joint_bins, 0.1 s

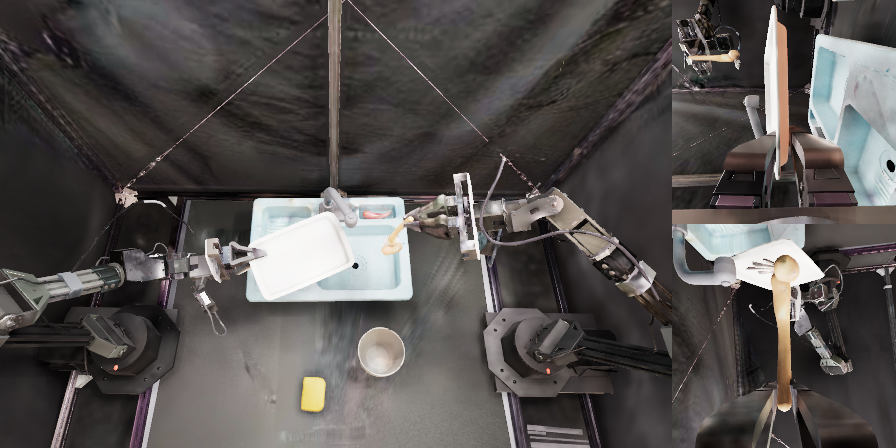R joints -44 -30 21 -131 -54 -49, 149 -131 412, 3 91 -41, -99 7 8, 8. L joints 50 -15 67 51 -61 59, 166 151 213, 17 -98 -6, -1 6 -100, 4. Camera -174 3 1055, 44 -1 -90, 1 -100 1

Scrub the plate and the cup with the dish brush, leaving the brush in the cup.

128 128 128 128 128 128 0 145 135 124 141 116 126 0
